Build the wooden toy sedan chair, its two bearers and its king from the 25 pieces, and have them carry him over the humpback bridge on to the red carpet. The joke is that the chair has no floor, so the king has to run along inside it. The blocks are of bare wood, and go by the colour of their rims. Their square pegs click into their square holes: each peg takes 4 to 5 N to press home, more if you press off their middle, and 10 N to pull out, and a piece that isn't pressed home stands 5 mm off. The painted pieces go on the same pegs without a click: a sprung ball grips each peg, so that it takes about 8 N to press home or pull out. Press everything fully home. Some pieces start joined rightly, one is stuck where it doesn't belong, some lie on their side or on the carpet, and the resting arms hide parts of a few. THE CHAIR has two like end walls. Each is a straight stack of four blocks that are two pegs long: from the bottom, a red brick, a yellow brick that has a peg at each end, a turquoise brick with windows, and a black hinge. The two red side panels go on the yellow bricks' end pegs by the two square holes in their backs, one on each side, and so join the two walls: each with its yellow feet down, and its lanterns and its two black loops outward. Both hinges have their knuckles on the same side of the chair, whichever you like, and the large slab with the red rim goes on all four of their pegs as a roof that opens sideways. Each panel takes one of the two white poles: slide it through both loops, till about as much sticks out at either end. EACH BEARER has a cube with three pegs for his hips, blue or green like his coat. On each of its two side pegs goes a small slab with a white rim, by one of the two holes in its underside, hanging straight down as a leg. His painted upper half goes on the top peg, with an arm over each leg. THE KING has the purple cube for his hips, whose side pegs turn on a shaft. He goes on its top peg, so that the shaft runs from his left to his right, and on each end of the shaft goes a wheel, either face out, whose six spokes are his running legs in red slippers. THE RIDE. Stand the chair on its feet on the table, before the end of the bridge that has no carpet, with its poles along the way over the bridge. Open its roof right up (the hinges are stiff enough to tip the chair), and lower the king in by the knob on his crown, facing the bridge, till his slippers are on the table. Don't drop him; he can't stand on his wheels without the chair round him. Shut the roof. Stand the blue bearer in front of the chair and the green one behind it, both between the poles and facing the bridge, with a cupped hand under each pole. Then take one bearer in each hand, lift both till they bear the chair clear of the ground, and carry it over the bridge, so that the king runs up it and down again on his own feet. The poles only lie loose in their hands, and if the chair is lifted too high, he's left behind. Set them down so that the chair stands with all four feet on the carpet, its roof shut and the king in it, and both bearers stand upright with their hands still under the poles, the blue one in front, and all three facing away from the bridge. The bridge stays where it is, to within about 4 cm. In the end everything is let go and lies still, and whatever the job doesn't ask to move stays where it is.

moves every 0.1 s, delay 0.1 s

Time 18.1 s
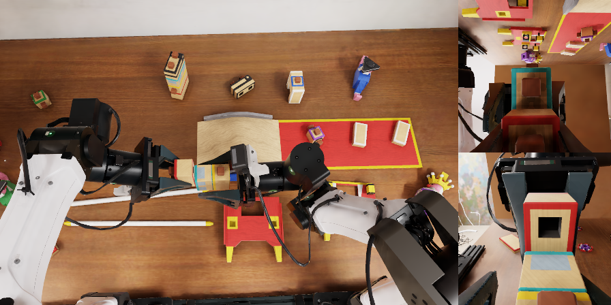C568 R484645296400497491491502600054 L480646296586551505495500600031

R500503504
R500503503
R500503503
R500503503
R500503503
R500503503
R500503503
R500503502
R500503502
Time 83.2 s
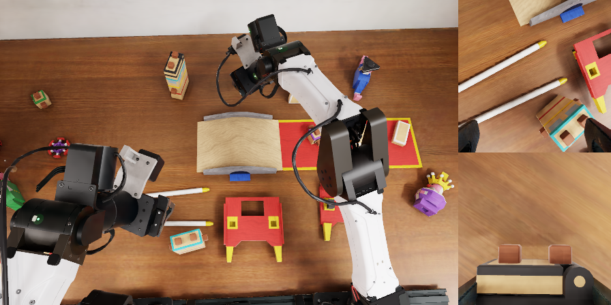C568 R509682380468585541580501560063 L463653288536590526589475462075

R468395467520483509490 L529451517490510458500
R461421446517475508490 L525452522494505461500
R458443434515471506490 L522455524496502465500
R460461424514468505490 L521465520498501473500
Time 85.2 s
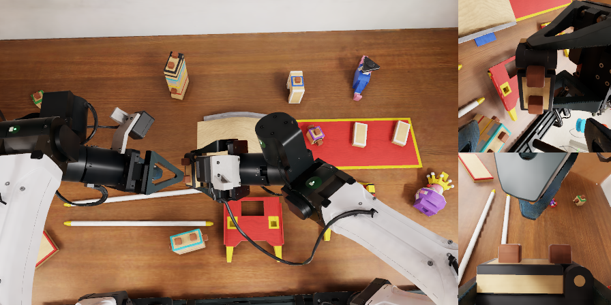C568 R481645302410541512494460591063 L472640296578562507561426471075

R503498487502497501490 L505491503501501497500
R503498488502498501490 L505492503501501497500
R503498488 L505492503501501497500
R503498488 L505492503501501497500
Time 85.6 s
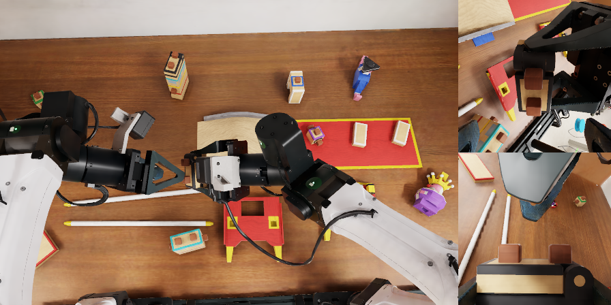C568 R481645301409541512494460591063 L472640296579561507561426471075

R503498489 L505492503501501497500
R504498489 L505492503501501497500
R503498492 L505492503501501497500
R502500493 L504494502
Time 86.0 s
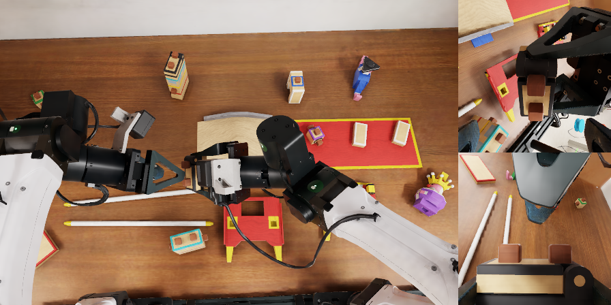C568 R481645300409540511493459591063 L473639297579561507560426470075

R502500493 L502496501
R502500493 L501498500
R502500494
R502500494
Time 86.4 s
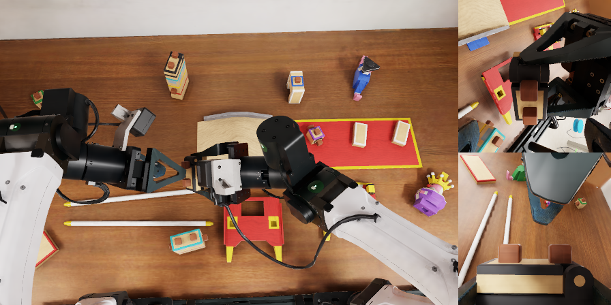C568 R481645300409540511493459591063 L473638297580559508558425470075

R502500494
R502500494
R502500494
R502499495
R501499497
R500499498
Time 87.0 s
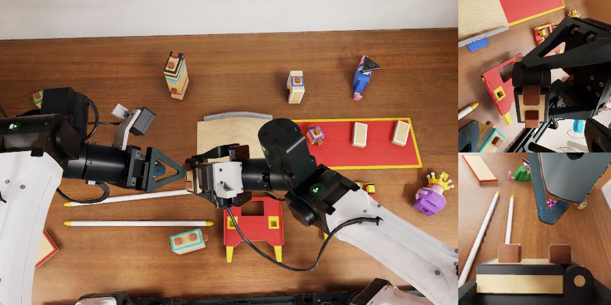C568 R482645299409540511493458591063 L473638297580559508558425469075

hold
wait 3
L509507502500501500500
L516512503499502500500
L515513501
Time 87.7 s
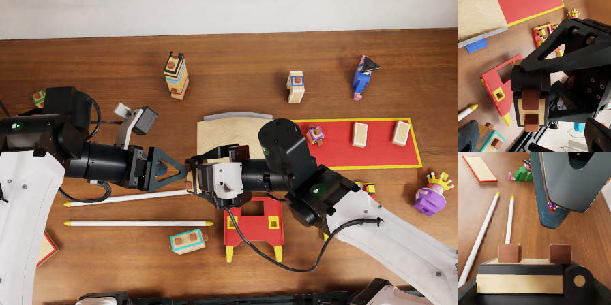C568 R481644299409540511493458591063 L475638298580559507558425467075

L512518497494500500500
L511520497494499500500
L511520497495499500500
L509517496494498501500
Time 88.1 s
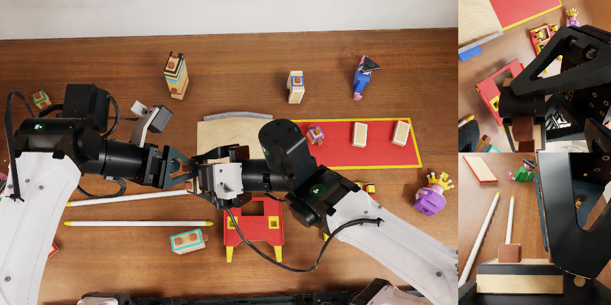C568 R481645298409540511493458591063 L480640299581558506557426465075

L507515495495498501500
L506515496495498501500
L505515496496498501500
L503514496497498502500
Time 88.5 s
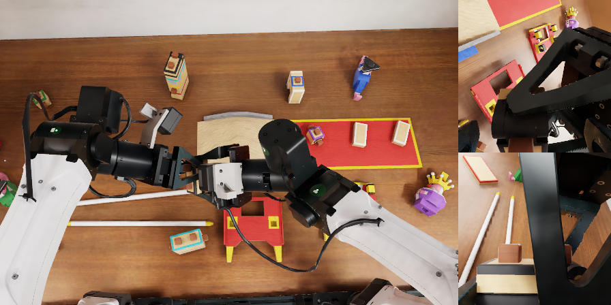C568 R481645298409540511493458591063 L483642300581558505556424466075

L503514495497498502500
L503513495497498502500
L501512495497499502500
L498510495498498502500
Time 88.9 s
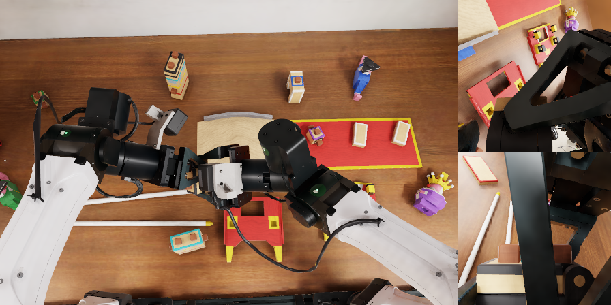C568 R481645298409540511493458591063 L485644300582558504556424467075

L497509496499499502500
L497509496
L497509496
L497509496
L497509496
L497509496
L497509496
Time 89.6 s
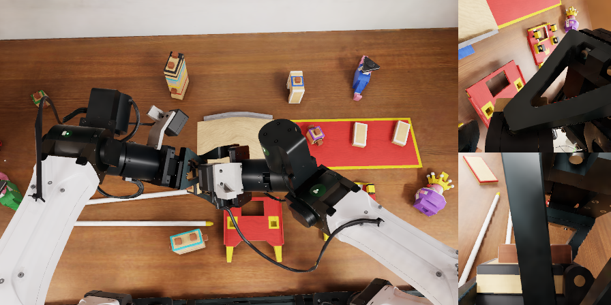C568 R481645298409540511493458591063 L486645300582558504556423468075

L497506497
L498503498
hold
hold
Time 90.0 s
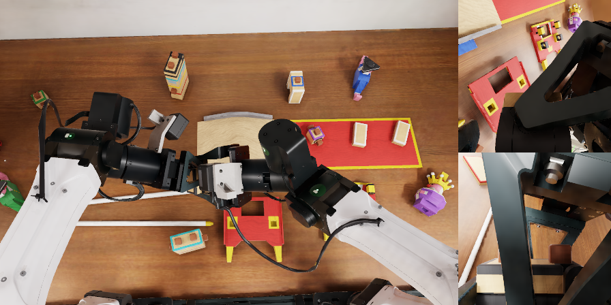C568 R481645298409540511493458591063 L485647299581559503557424469075

hold
hold
hold
hold
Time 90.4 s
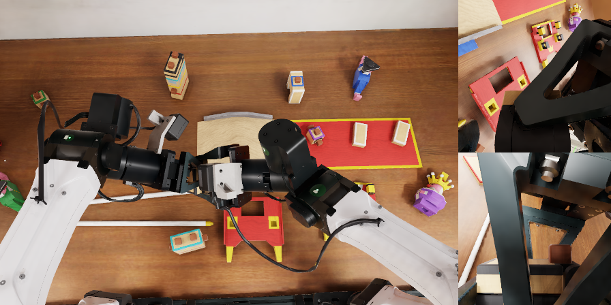C568 R481645298409540511493458591063 L485647298581559504557424469075

hold
hold
hold
L500500501500499500460
L499500501500499500460
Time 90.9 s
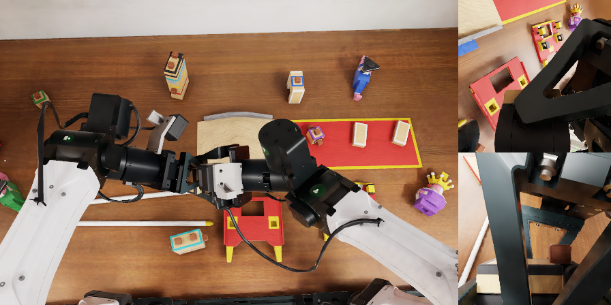C568 R481645298409540511493458591063 L485647299581559504557424469065

L499499500499500500460
L500500500499500500463
L499500500500500501469
L499501500499500501469
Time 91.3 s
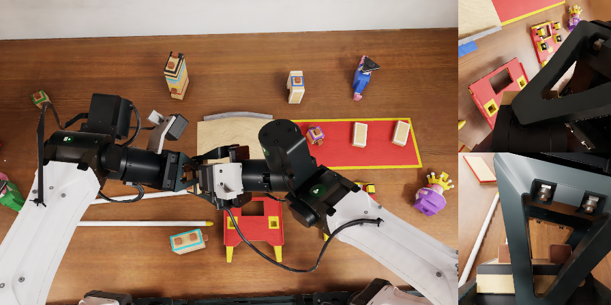C568 R481645298409540511493458591063 L485646299581559505557424468031

L499500500499500501469
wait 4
R500500500500500500531
R500500500500500500531
R500500500500500500525
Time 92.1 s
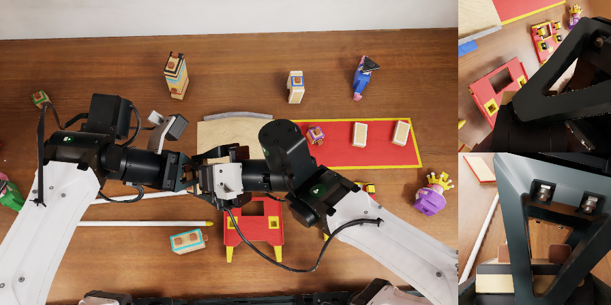C568 R481645298409540511493458591080 L485647298580559504557424469031

L501498503
L501497502
L501497502
L501497502
L502497502
L502497502
L501497502
L501497503
L501497502
L501497502
L501497502
L502497502
L502497502
L501498502
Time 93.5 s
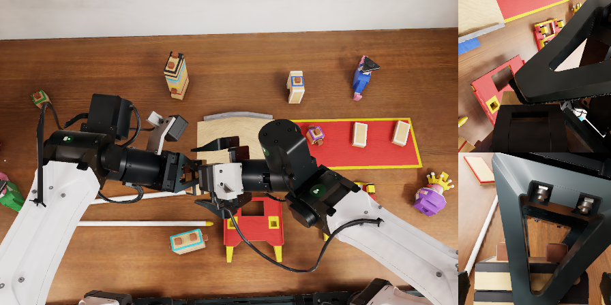C568 R481645298409540511492458591093 L485647298580560504558425470031

L501499502
L501499502
L502499501
L502499501
L501499501
L501499502
L501499502
L501499501
L501499501
R505499500 L501499501
R509497499 L502499501
R516494498 L502499501
R521492498 L501499501
R524491500 L501499502
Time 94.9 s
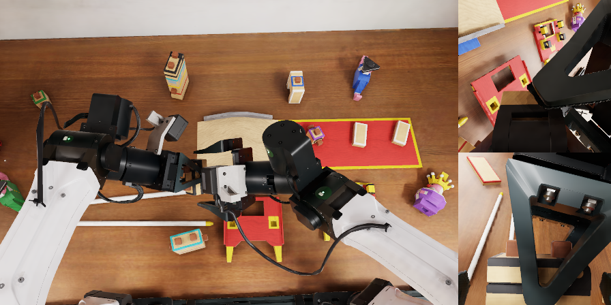C568 R484643297409540510492458591093 L485647298580560504558425469031

R524491499 L501499501
R521492498 L501499501
R519492498 L501499501
R513495499 L501499501
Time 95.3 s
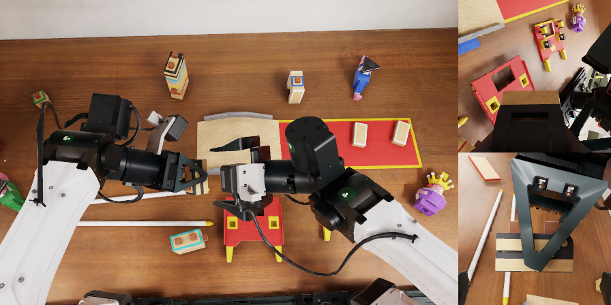C568 R491640297409540511493458591093 L485647298580560504558425470031

R507498500 L501499501
R503500500 L502499501
R503501501 L502499501
R503501501 L501498501
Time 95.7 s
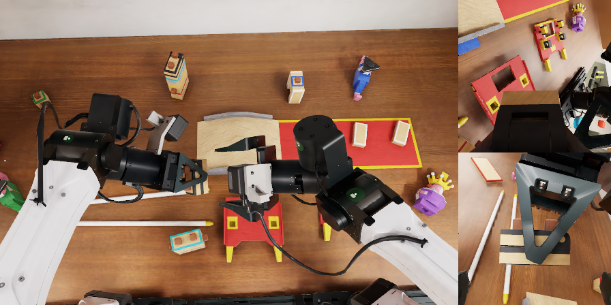C568 R493639296409540511492457590093 L485647298580560504558425469031

R503501501 L501498501
R503502501 L501498501
R503502501 L501498501
R503502501 L501498501
R503501501 L501498501
R503501502
R503502501
R503501501
R502501501
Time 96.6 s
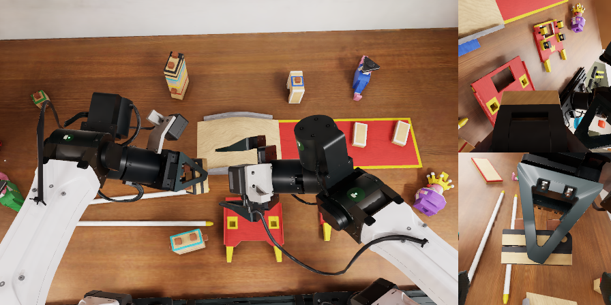C568 R493639296409539510492458590093 L485647299580560504558425469031

R502501501
R502501501
R502501501
R514498501497505499500 L503506492501504506490
R526496500494510498500 L506513484501509513490
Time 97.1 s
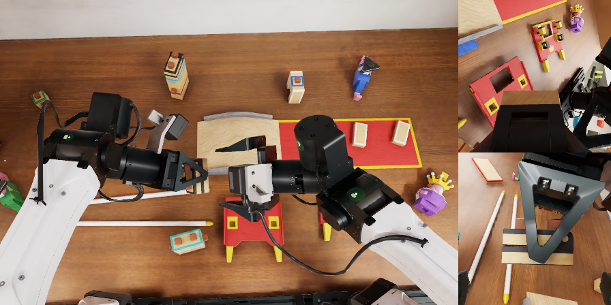C568 R494639296409540510492458591093 L485646298580560504558424469031

R538495500491521498500 L505521474503516523490
R543497501488530498500 L501525469506521530490
R546503504485537499500 L494527469509524534490
R548507508484542501500 L487527472511526536490
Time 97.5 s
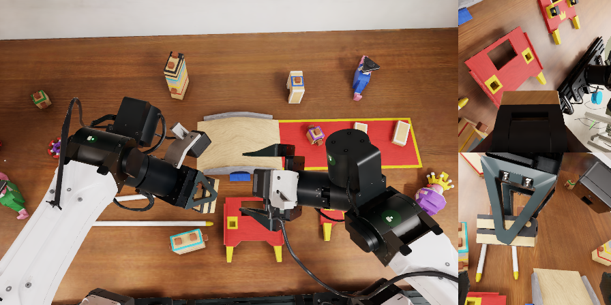C568 R505637293413543524508465593093 L489651289567573489564436457031

R550512509483545503500 L480524476513527536490
R552514510483546505500 L476521480513528536490
R553515511484547508500 L472516485514529535490
R553515511486547510500 L470513489514529535490
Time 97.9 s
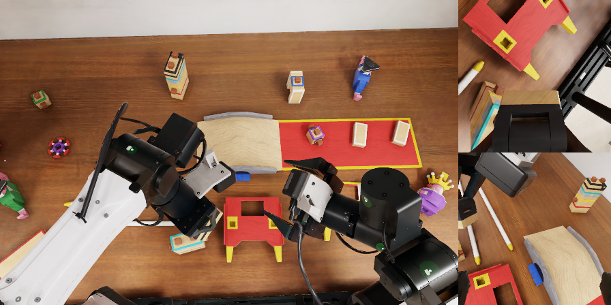C568 R520639292427546550546478586093 L488656277535591479563461433031

R550515510489543512500 L469509494514529533490
R547513510491540512500 L470507498514529531490
R540510508493534511500 L472506503513526527490
R534510507494529509500 L475505505511523525490
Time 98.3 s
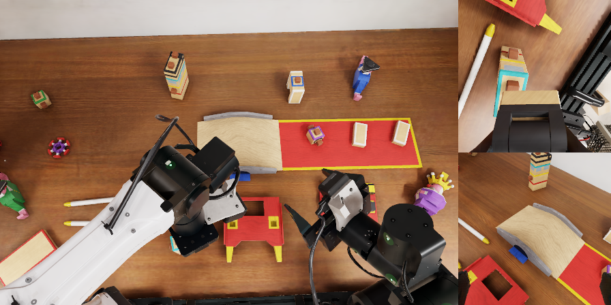C568 R534642292444543571576492564093 L482658271500598482546484413031

R527507507496523507500 L479507507508518520490
R522506506497518506500 L483510508506513517490
R515504505497512504500 L487510507505508512490
R510503504498509502500 L488510505504505509490
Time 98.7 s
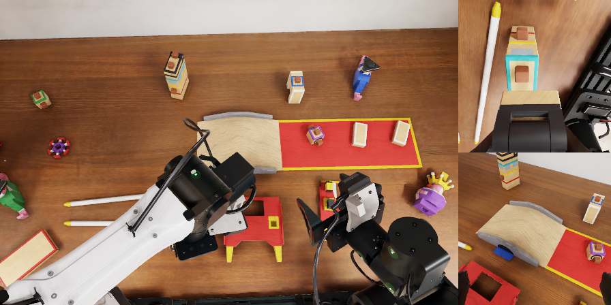C568 R541644293456542579587500549093 L479660271482598488532494405031

R507502504498506501500 L489508503503503507490
R506502504499505500500 L489507501502502506490
R504502503499504500500 L490507501502502506490
R504502503499503500500 L490507500502502506490
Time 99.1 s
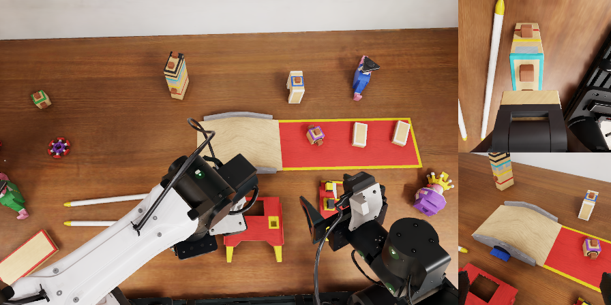C568 R542644293458542581589501546093 L479661272480597489529496405031

R504502503499503500500 L490507500502502506490
R503502502499503500500 L490507500502501506490
R504502502499503500500 L490507500502501506490
R503502502499503500500 L490507500502501506490
R503502502499503500500 L490507500502501506490
R503503502499503500500 L490507500502501506490
R504503503499503500500 L492505501502501504490
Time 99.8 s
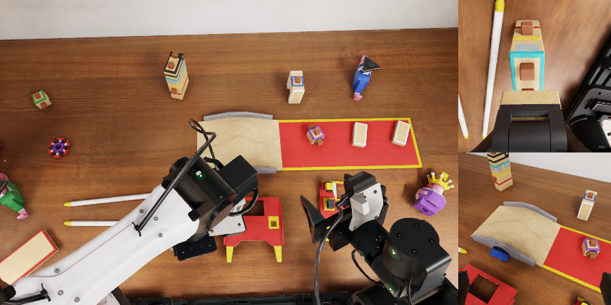C568 R543644293458541581589501545093 L478661272477597490528497404031

R504502503499503499500 L495503501501500503490
R503502502 L498501501
R503501502
R503501502
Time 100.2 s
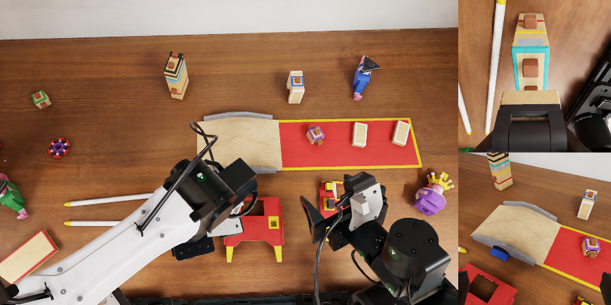C568 R543645293458542581589502545093 L477662272475596491528498404031

R503501503499503500500
R503501503499503500500
R503501503499503500500 L501504501501501500490
R503501503 L502507501
R503501502 L501509500
R502501502 L500509499
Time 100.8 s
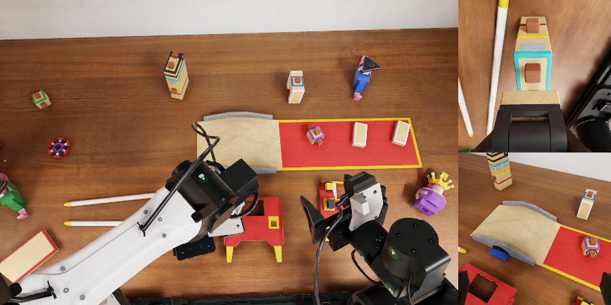C568 R543645293459542581589502545093 L477663273475596492527499404031

R502501502 L499507499
R503501502 L499506499
R503501502 L499506499
R502501502 L499506499
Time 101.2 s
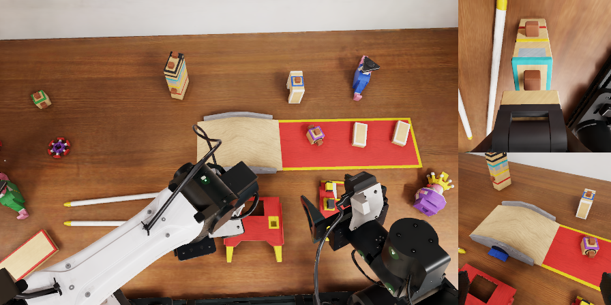C568 R543645293459542581590502544093 L477665273475596492527499404031

R501501502 L499506499
R501501502 L499505499
R502501502 L499505500
R502501502 L499504500
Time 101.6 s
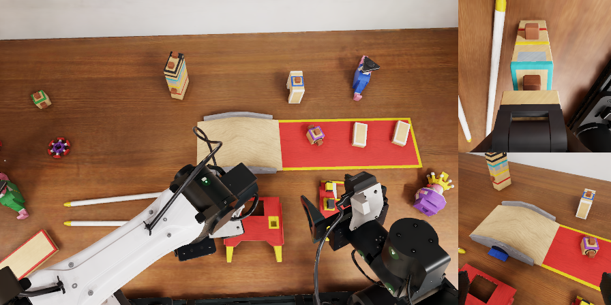C568 R543645293459542581590502544093 L477667272475596492527500404031

R502501502 L499503499
R502501502
R502501502
R502501502
R502501502
R502501502
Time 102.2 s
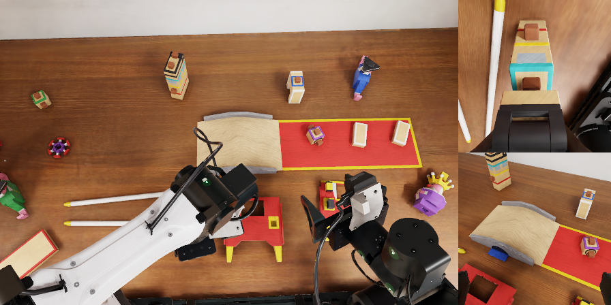C568 R543645293459542581590502544093 L477668272474596492527499404031

R501501502
R501501502
R502501502
R502501502
R501501502
R501501502
R502501502 L501501500500501499490
R502501502 L501502501
R501501502 L501503500
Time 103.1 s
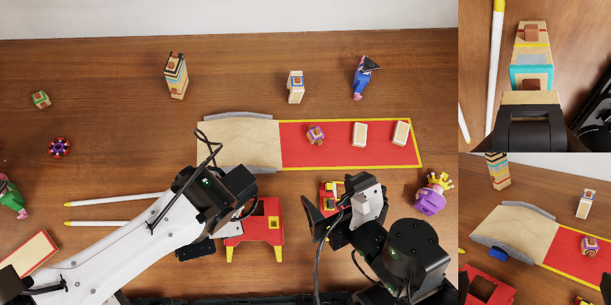C568 R543645293459542581590502544093 L477668272474596492527500404031

R501501502 L500503500
R502501502
R502501502
R501501502
